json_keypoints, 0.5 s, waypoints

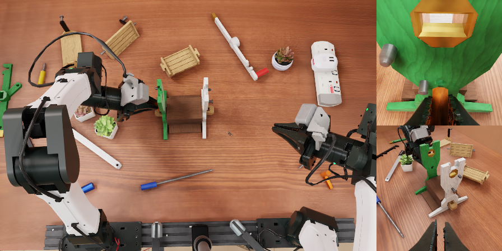R 214 -171 237, 48 78 -40, 85 -52 1, 7. L 336 115 87, 1 -87 -49, -100 0 -2, 12. Camera 27 19 880, 30 0 -95, -3 -100 -1
{"right": {"points": [156.1, -263.9, 285.7, 202.9, -163.7, 237.2, 225.4, -177.6, 237.5]}, "left": {"points": [334.8, 219.5, 145.6, 319.8, 115.0, 86.4, 351.8, 115.0, 86.9]}}

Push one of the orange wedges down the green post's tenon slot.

{"right": {"points": [155.5, -263.7, 285.4, 203.3, -163.9, 237.2, 224.7, -177.1, 237.8]}, "left": {"points": [335.3, 221.3, 143.5, 326.5, 117.2, 83.7, 346.5, 117.4, 83.7]}}
